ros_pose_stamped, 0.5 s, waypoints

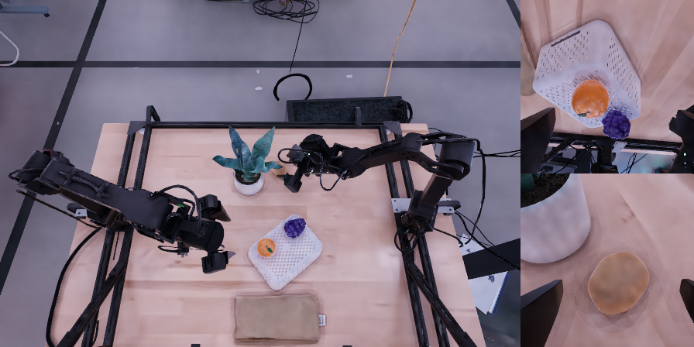R 182 -67 52, 31 67 -68, 91 -41 0, 78. L -84 89 194, 10 -51 -85, 98 19 0, 79. Camera -257 4 932, 42 1 -91, 1 -100 -1
right_pose: {position: {x: 0.1817, y: -0.0675, z: 0.0521}, orientation: {x: -0.770, y: -0.496, z: -0.338, w: 0.216}}
right_gripper: {position: 0.0780}
left_pose: {position: {x: -0.0836, y: 0.0888, z: 0.1936}, orientation: {x: 0.612, y: 0.742, z: -0.173, w: 0.211}}
left_gripper: {position: 0.0786}

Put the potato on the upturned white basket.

right_pose: {position: {x: 0.1923, y: -0.0484, z: 0.0194}, orientation: {x: -0.768, y: -0.499, z: -0.337, w: 0.217}}
right_gripper: {position: 0.0784}
left_pose: {position: {x: -0.0837, y: 0.0889, z: 0.1936}, orientation: {x: 0.613, y: 0.742, z: -0.172, w: 0.210}}
left_gripper: {position: 0.0798}
